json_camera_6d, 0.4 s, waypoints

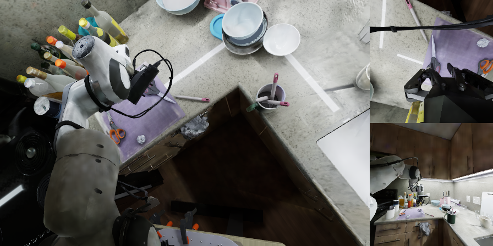R -154 -135 849, 29 16 94, -58 81 4, 48. Camera 852, -26 -14 -96
{"arm": {"position": [-0.154, -0.135, 0.849], "rotation": [0.760, 0.562, -0.326, -0.582, 0.812, 0.043], "gripper": 0.048}}

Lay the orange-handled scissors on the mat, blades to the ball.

{"arm": {"position": [-0.133, -0.140, 0.848], "rotation": [0.791, 0.539, -0.291, -0.558, 0.830, 0.020], "gripper": 0.048}}
